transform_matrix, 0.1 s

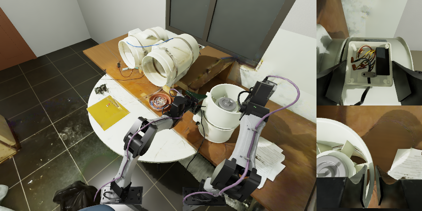R 340 -433 319, 65 -56 -51, -66 -75 0, 16. L 450 -238 237, 63 -78 -1, 2 1 100, 81. Camera -125 6 889, 64 2 -77, 2 -100 -2
right matrix: 0.383 -0.656 0.650 0.340 -0.337 -0.754 -0.563 -0.433 0.860 -0.003 -0.510 0.319; gripper: 0.016
left matrix: 0.776 0.018 0.630 0.450 0.630 0.006 -0.777 -0.238 -0.018 1.000 -0.007 0.237; gripper: 0.081

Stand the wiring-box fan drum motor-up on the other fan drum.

right matrix: 0.406 -0.652 0.640 0.340 -0.342 -0.758 -0.555 -0.433 0.847 0.006 -0.531 0.314; gripper: 0.000
left matrix: 0.775 0.017 0.632 0.450 0.632 0.008 -0.775 -0.237 -0.018 1.000 -0.005 0.237; gripper: 0.040
